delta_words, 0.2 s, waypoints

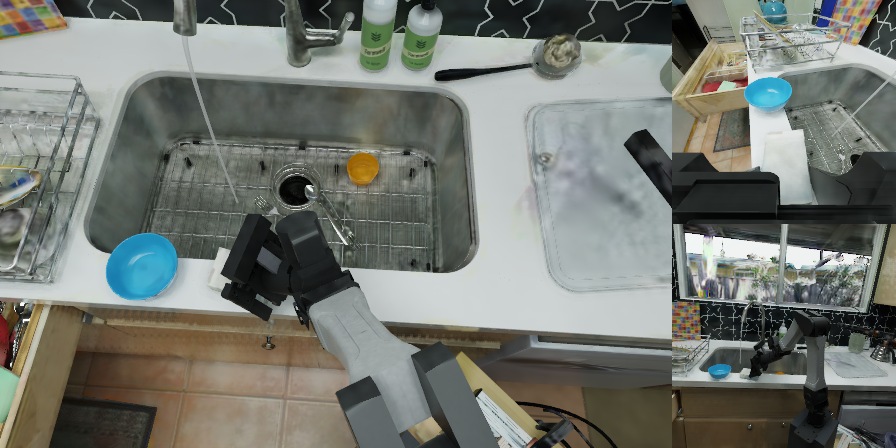R -140 719 221, -81 52 27, 32 -1 95, 73. Camera 996, 0 91 41, 100 0 0

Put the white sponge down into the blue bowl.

R right 2 down 7 near 2 tipnear 1 tipright 1
